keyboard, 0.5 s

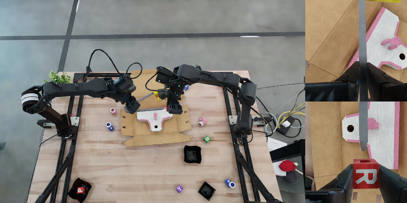R 81 882 389, -22 94 -25, -8 24 97, 26. L -94 899 427, 52 84 13, 56 -22 -80, 9. Camera 1041, 0 90 43, 100 0 0

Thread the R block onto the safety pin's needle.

R> a27 r1 s3 x11 L> r1 w1 x9
